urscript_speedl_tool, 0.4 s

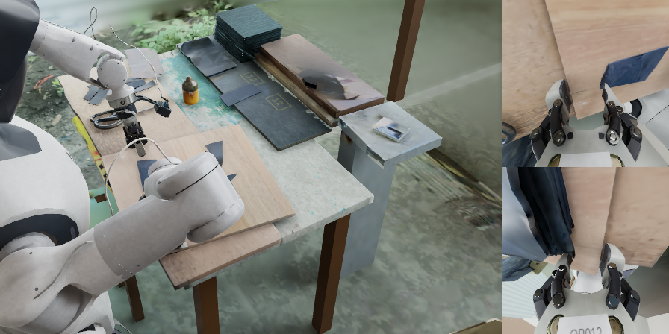R -192 1012 886, -11 96 26, 35 28 -89, 53. L -316 1012 1227, 24 94 -23, 32 -30 -90, 60. Camera 1035, 0 66 75, 100 0 0

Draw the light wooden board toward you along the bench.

speedl(in_tool([-0.027, -0.006, 0.003, -0.01, -0.01, 0.07]), a=5) # right
rq_move(154) # right
speedl(in_tool([-0.005, -0.004, -0.003, -0.01, -0.01, 0.06]), a=5) # left
rq_move(142) # left
